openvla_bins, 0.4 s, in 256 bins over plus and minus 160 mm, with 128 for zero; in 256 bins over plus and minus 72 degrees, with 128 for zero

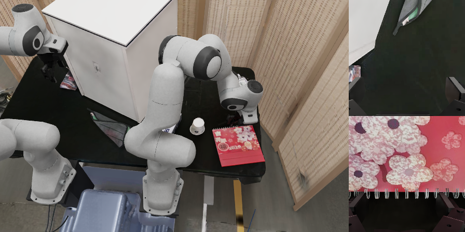R 330 42 1401, -1 50 86, -99 11 -8, 70. L -511 -188 1188, 1 55 84, -13 83 -54, 85. Camera 1200, 0 -56 -83

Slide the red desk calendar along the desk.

129 147 114 128 131 131 210 128 128 128 128 128 128 255
